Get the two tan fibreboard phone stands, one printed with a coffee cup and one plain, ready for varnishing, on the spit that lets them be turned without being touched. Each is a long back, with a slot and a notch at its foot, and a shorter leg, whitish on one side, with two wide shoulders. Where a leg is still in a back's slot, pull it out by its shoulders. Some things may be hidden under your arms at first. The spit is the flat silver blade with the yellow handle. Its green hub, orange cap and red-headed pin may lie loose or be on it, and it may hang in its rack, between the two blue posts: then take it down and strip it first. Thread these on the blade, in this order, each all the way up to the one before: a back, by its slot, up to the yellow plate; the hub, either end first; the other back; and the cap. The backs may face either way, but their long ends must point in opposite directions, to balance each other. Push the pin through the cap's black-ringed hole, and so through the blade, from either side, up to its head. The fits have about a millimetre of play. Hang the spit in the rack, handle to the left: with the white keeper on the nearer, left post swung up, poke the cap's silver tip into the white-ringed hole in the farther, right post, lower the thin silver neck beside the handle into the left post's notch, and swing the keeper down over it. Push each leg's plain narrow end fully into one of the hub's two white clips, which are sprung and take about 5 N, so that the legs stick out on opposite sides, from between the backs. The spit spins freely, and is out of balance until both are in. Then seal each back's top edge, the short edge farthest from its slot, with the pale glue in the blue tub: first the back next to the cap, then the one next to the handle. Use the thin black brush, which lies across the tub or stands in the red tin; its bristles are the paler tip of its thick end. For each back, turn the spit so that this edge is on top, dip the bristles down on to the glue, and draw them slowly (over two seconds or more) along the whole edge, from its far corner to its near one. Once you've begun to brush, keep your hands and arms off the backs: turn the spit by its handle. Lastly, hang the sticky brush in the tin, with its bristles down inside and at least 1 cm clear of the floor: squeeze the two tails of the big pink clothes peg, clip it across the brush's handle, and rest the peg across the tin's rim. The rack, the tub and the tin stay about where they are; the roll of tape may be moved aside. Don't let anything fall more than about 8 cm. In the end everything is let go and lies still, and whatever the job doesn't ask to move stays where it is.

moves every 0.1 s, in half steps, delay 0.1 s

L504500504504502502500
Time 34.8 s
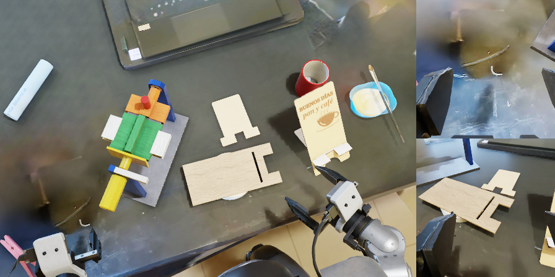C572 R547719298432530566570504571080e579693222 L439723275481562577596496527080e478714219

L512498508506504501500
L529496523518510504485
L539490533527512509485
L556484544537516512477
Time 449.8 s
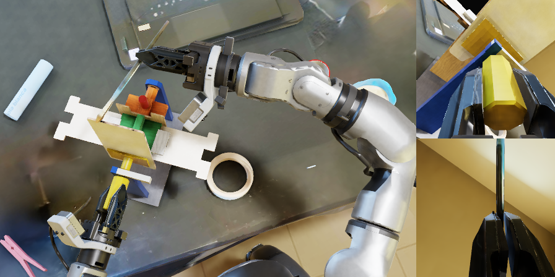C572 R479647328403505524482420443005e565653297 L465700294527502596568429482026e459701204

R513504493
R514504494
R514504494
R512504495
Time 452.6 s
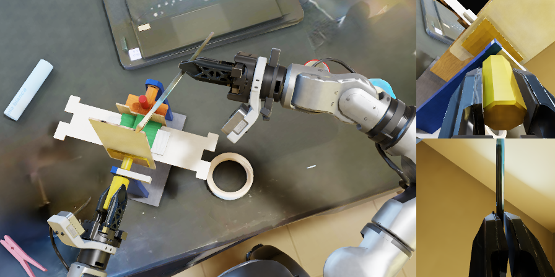C572 R493647324403505524482420443005e578651290 L465700294527502596568429482026e459701204

R501504498
R501504498
R501504498
R501504498
R501504498
R501504498
hold
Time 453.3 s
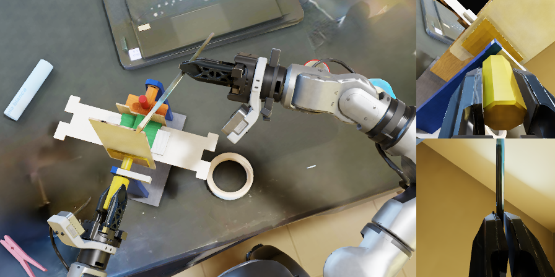C572 R494647323403505524482419444005e578651290 L465700294527502596568429482026e459701204

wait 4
R503502499
R511502496
R518500496
R533502492
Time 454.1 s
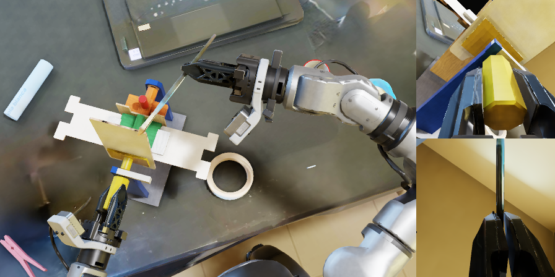C572 R495647323403505523482419444005e580651288 L465700294527502596568429482026e459701204

R544502488
R547502477502496496496
R543492463503490499496
R507486445504480493496 L500500500500500500520
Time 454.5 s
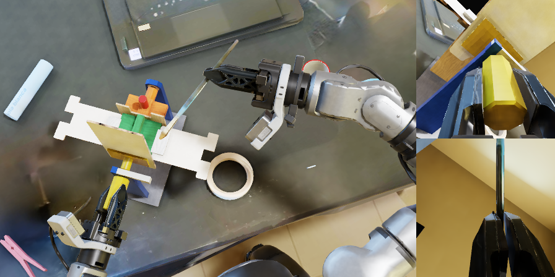C572 R503649321403508524479420444005e584649284 L465700294527502596568429482026e459701204

R476484432505472489496 L500500500500500500520
R450482426507466486496 L499498493501500498517
R447482436509468487496 L497496487
R454484450508474488496 L496492485
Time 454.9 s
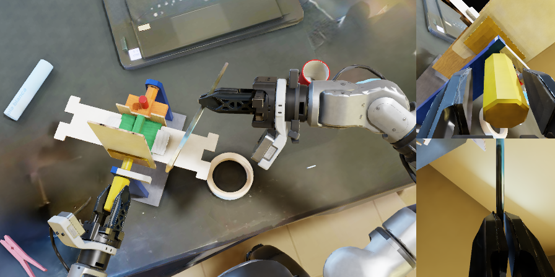C572 R497648308402518506483424437005e582648286 L464702293527505596568429484045e460700202

R455488451510476489496 L495486475
R452492449511476487496 L490486462
R456492453510478489496 L489486463
R457498456513478488496 L487488460505500503500
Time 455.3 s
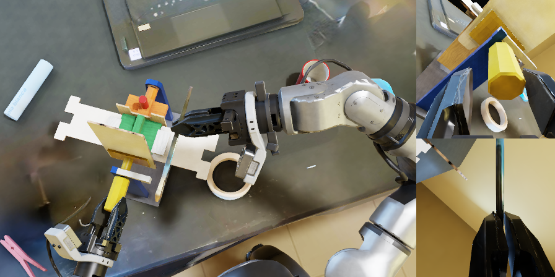C572 R489647299404527492487430429005e574648292 L463702287527505596568428485045e460698197

R454506453515476487496 L483494453504498504500
R460508460513480491496 L484496461503498504500
R463514466516482490496 L479512465502490510500
R462520465521482490496 L474534462499484515500e535508470
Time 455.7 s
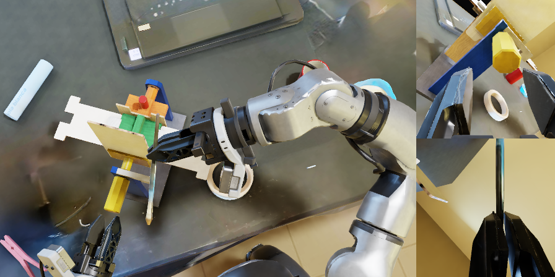C572 R483649292408534483491436423005e566647295 L460704281525506597569429486045e462695192

R464518464521482490496 L475536465498484517500
R470524471522484491496 L473540469497482519500
R469532473525484490496 L467550468494480521500
R469532473522486491496 L469552469493478519500
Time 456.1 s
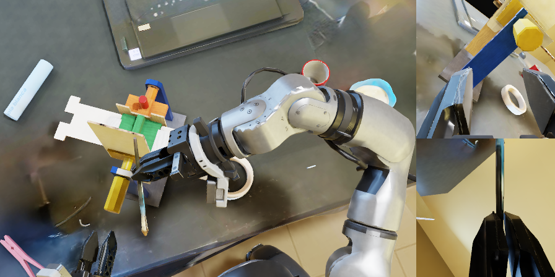C572 R476655285414545476497448414005e558646297 L455712274513512598577436498045e468696187

R472542475527488491496 L465554467488478519500
R474552476532490489496 L464560464484474519500
R479544480528490494496 L470548471486478515500
R484548487530494495496 L470544474484478514500
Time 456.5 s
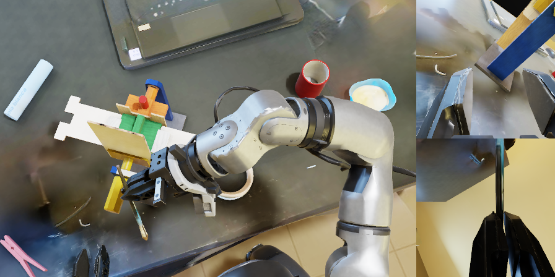C572 R473664280419555478500463407005e552646298 L449722268497521598583446514045e473697184

R487558491532496494496 L469544473480476513500
R487556489529496492496 L473538473484480510500
R492558494529498492496 L474534476482480509505
R494566499530502493496 L470532476479478510505
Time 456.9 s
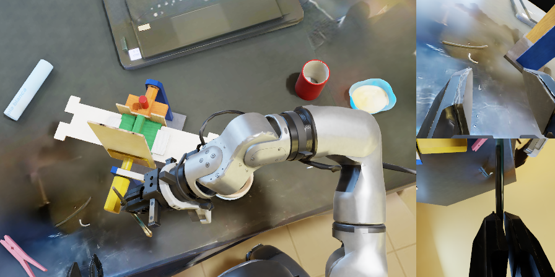C572 R471673279423562485501477403005e549648298 L444728265485529594584453528046e475698183

R496562498528502494496 L473530478480480508500
R499564502530502495496 L473526478478480509500
R502566505530504495496 L471526477473480509500e506506501
R501556503525504495496 L476520481477482506500e505506503
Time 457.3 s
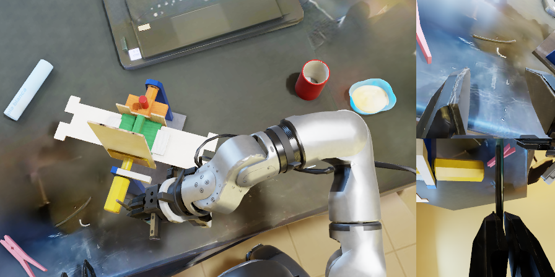C572 R472686279427568497498493400005e546651299 L439732261471540587582463544049e475698183

R498538504519504498496 L470516480474480507500
R498526504516502499496 L465514480470480510500
R497516501509500500496 L476510486477486506500
R496504500 L478506487478486504500
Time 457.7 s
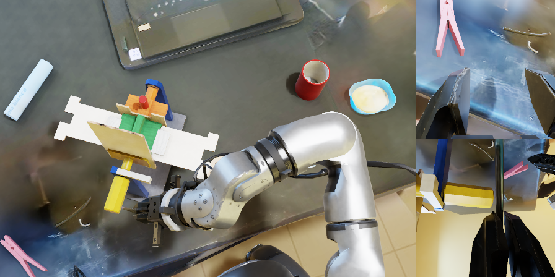C572 R473694280429570506496505400005e544654299 L432736257458553574577477560049e474698184

R496498500 L478504487478486504500
R494496499 L477502488478486504500
R495496497 L480502490479488503500
R495496497 L484500492481490502500
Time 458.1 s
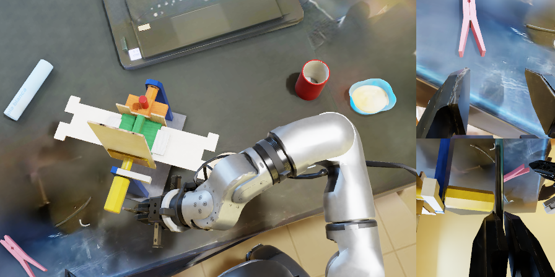C572 R473694280429571507496505400005e544654299 L429737256452560564573487567049e471698186

R495494497 L486500493483492503500
R495494497 L487500491483492503500
R495494497 L492500494488494501500
R495494497 L491500496488494501500
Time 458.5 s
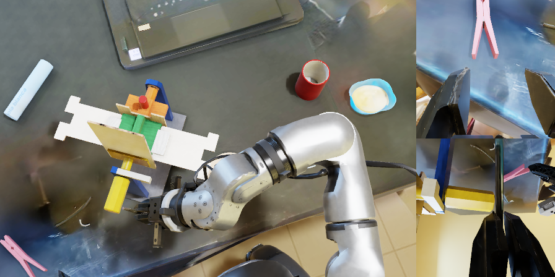C572 R473694280429571507496505400005e544654299 L426737254448565555570495572049e468698188

R495494497 L491498496490494502500
R495494497 L493498496493496501500
R496496498 L497502496
hold
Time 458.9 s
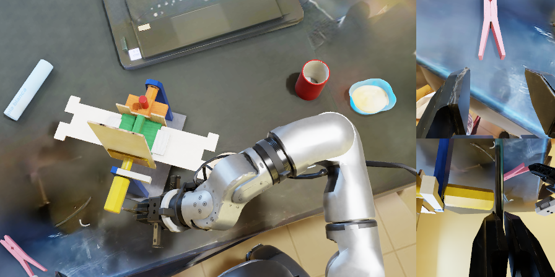C572 R473694280429570507496505400005e544654299 L425736254446567550568500574049e467698190

hold
hold
hold
L494504504
L488510510
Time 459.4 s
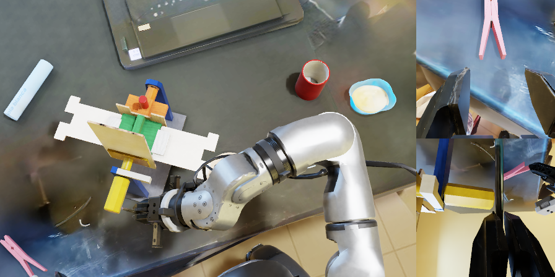C572 R472694280429570507496505400005e544654299 L424737254446568549567500574049e466698190

L478524518
L469534522
L470538521
L477536515
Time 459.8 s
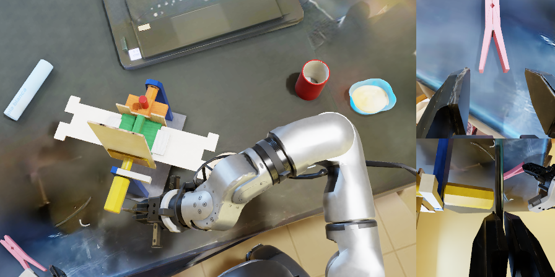C572 R472694280429570507496506400005e544654299 L419740258445567550567500574049e464700194

L487526509
L495518506
L498510504
L500504504
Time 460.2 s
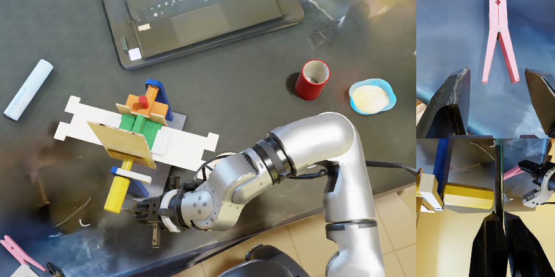C572 R472694280429570507496506400005e544654299 L417744259445568549567500574049e463701197

L503502504502500501460
L503500504502502501460
L503500504502502501464
L503500504499502502482
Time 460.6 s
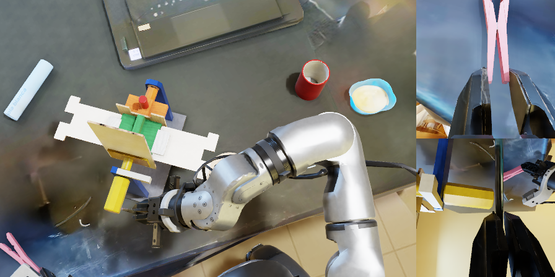C572 R472694280429570507496506400005e544654299 L417744259445568549567500574014e463701197

L501500503499500502490
L502500501499500502490
L503500504500502500490
L503478504
L503456504
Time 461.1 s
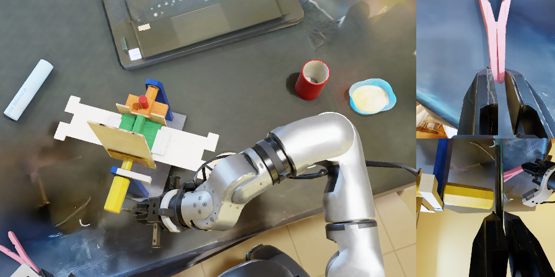C572 R472694280429570507496506400005e544654299 L417744259445568549567500574011e463701197

L503436504
L501430503
L503452504
L503476504e502502501
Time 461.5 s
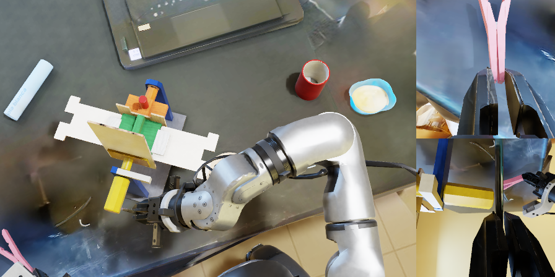C572 R472694280429570507496506400005e544654299 L417735259446568549567501574011e461698196

L502494501e505508503
L499494502
L496494503
L498496504
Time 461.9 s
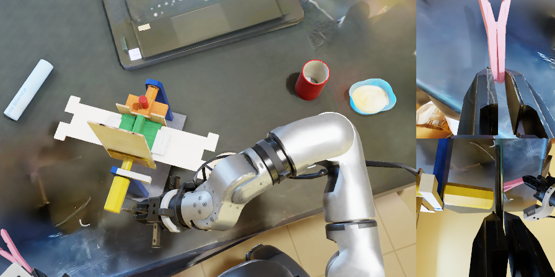C572 R472694280429570507496506400005e544654299 L418733259446569549567500574011e461699196

L498496504
L498496504
L498496504
L499496502
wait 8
L507500499502504501490
L515500496502510501490
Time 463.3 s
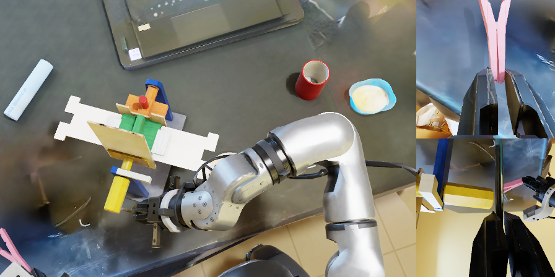C572 R472694280429570507496506400005e544654299 L418733259446568550568500573011e462698195

L532496494506524501490
L547492492509534500490
L554484491511542501490
L556478495511546501490
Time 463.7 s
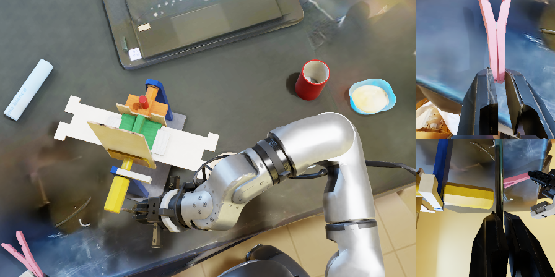C572 R472694280429570507496506400005e544654299 L424734256455568558577497563011e464696190

L559476494511546501490
L559474494511548501490
L561472495510548498490
L559470494508548497490
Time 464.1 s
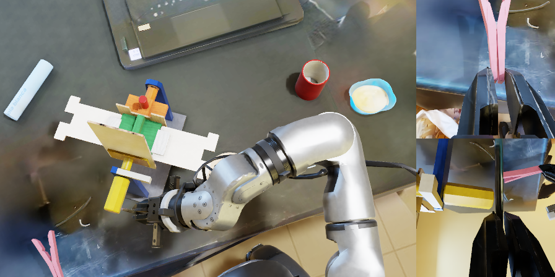C572 R472694280429570507496506400005e544654299 L435731254474565571591493540011e467689182

L560468492508546497490
L561468490507546495490e512474481
L560464492507548495490
L559466489505546494490
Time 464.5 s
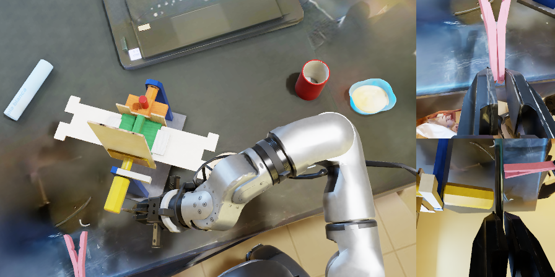C572 R472694280429570507496506400005e544654299 L446726252497562578599489512011e469683177

L560464488504546493490
L559460489504546491490
L558456491504546488490
L555454492504544488490
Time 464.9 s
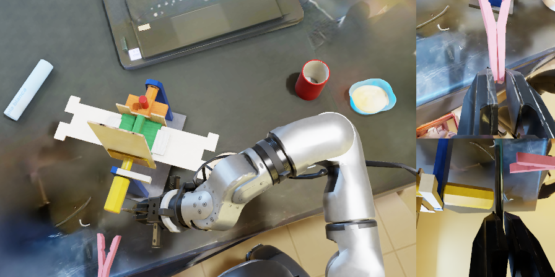C572 R472694280429570507496506400005e544654299 L458719250526559576597483480011e468678176

L552456499504536488490
L547460508504530488490
L533474514500518491490
L520486514499508493490
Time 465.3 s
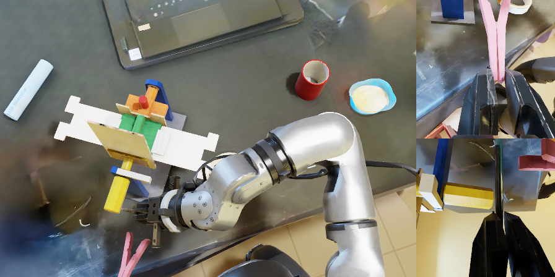C572 R472694280429570507496506400005e544654299 L466712251543557570590480461011e466675177

L511494514
L509496513
L508498511
L508500511
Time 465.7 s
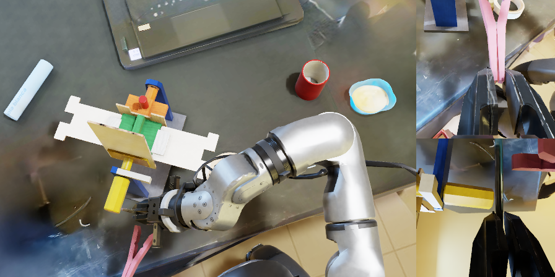C572 R472694280429570507496506400005e544654299 L468711254544556570589480460011e463674179

L507500513
L505502507
L504502502
hold
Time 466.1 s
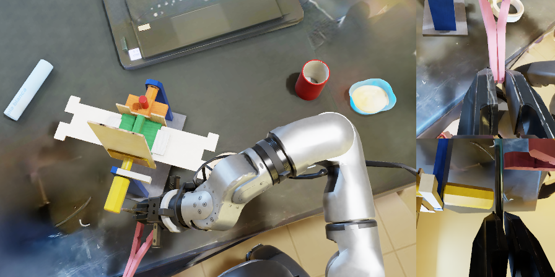C572 R472694280429570507496506400005e544654299 L469711255544556570589480460011e462674180

hold
hold
L501502503
L502502505
L505500516
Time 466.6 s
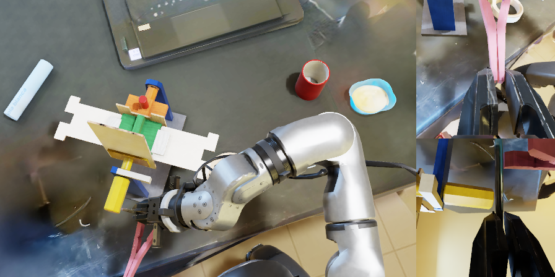C572 R472694280429570507496506400005e544654299 L469711256545556570589479460011e461674181

L510498525500500496490
L513498529
L513500524
L507502517497496496490
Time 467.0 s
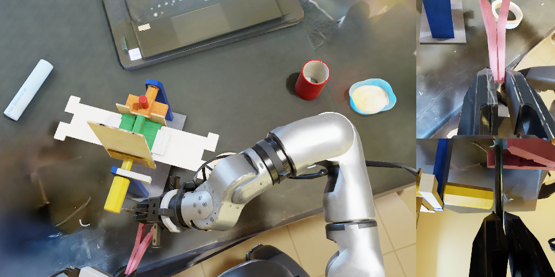C572 R472694280429570507496506400005e544654299 L471710260546555570589479459011e458674183

L506502514
L506500514
L508498515
L507500513500500496490
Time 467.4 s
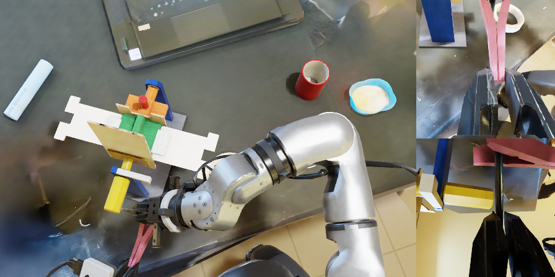C572 R472694280429570507496506400005e544654299 L472710263545555570589478460011e456673186

L508500511
L505500512
L503498508
L500498504
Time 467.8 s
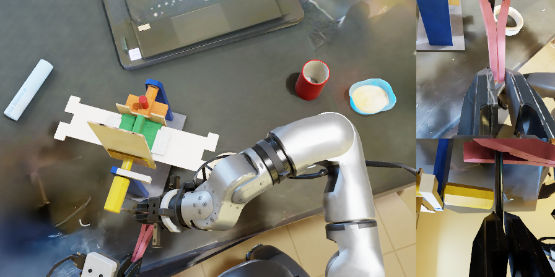C572 R472694280429570507496506400005e544654299 L473710265546555570589477460011e455673188

hold
hold
L499498502501500498514
hold
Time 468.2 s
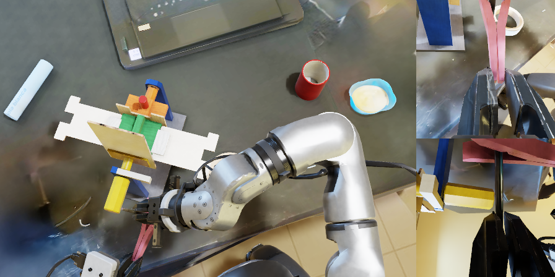C572 R472694280429570507496506400005e544654299 L473710265546555570589476460013e454673188

hold
L501498503502500501489
L499498502502500501489
L499498502500500500492
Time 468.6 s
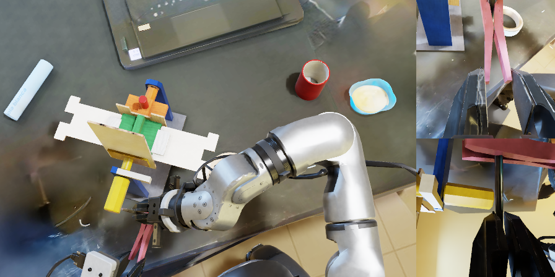C572 R472694280429570507496506400005e544654299 L473710265546555570589476460020e454673188

hold
hold
hold
L500498500500500500514
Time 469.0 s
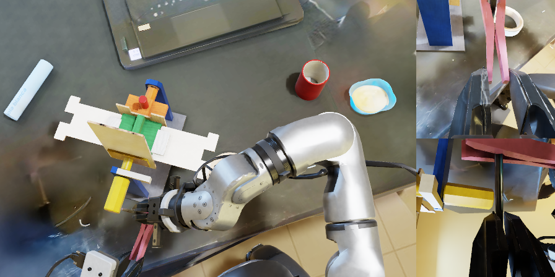C572 R472694280429570507496506400005e544654299 L473710265546555570589476461018e454673188

L500500500502500501506
hold
hold
hold
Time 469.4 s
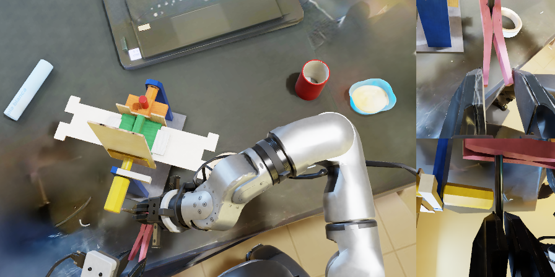C572 R472694280429570507496505400005e544654299 L473709265547554570588475460025e454673188

hold
hold
L498502499500498500523
L498502499498498499523
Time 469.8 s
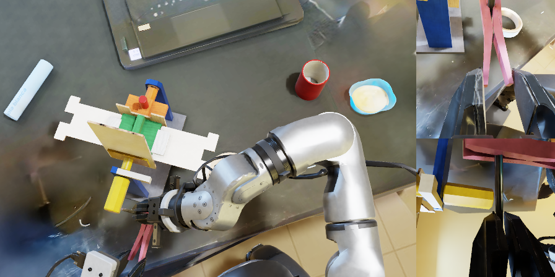C572 R472694280429570507496506400005e544654299 L473710265546554570589476460034e454673188

L500500500498500499514
hold
hold
hold
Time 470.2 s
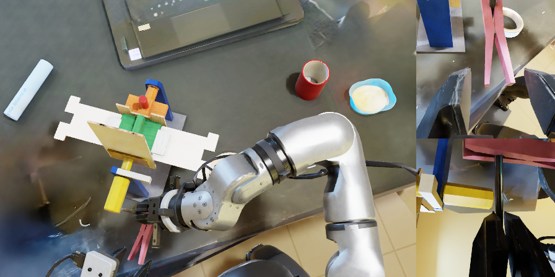C572 R472694280429570507496506400005e544654299 L473710265546554570589476460047e454673188

hold
hold
hold
hold
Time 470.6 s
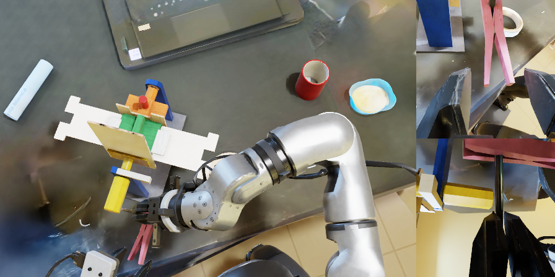C572 R472694280429570507496506400005e544654299 L473710265546555570589476460047e454673188

hold
L497502492
L495502484
R504500502498504499496 L483504467
R508502502496506498496 L476502454
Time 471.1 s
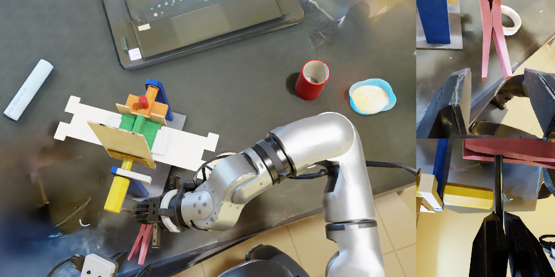C572 R472694280429570507496506400005e544654299 L473710263547554569588474461047e456673186

R525502504489514495496 L462502445
R541504507481522493496 L453498447503500508500
R558506513477530488496 L449496450503500508500
R565508513473534487496 L450496453502500505500
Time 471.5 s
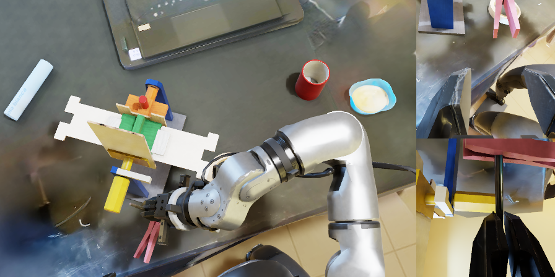C572 R477694281431572509487500401005e548654300 L467711254547554570588474461047e462674180

R572508518477538484496 L461498462
R575508520478538482496 L470500471
R577506525482540482496 L483500485
R579506530485540481496 L490500493
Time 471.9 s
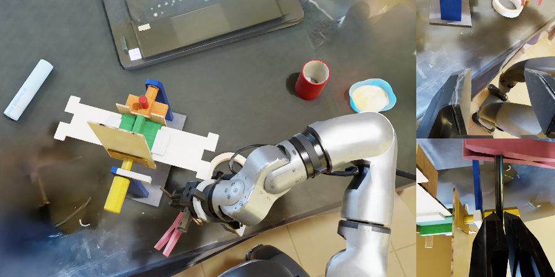C572 R489694286440579515464491407005e557652299 L462710248547554570588475460047e465674178

R554508518488528487496 L497502496
R554508522491526487496 L497502496
R559506530494530486496
R555506532496528487496
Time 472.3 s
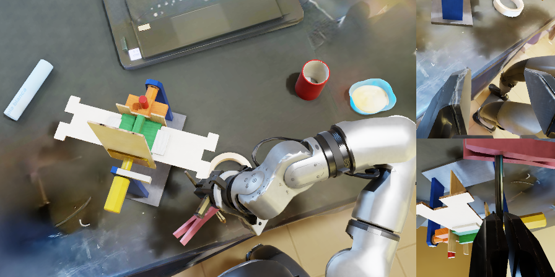C572 R501694292451584524444491418005e566650296 L461710248547554570588476460047e465674177

R555506530497528487496
R560506537500530487496
R558506536502530487496
R557506538502528487496
